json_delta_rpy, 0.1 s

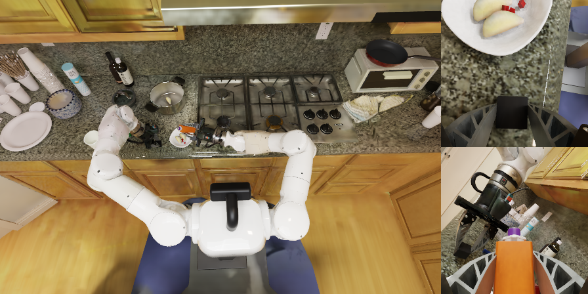R 487 214 142, 25 97 4, 71 -21 67, 34. L 474 375 26, 7 -33 -94, -98 -18 -1, 30. Camera -160 18 1092, 49 1 -87, 0 -100 -2

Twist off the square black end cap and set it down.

{"right": {"grip": 0.24}, "left": {"position": {"x": -0.4, "y": -0.2, "z": -4.5}, "grip": 0.19}}
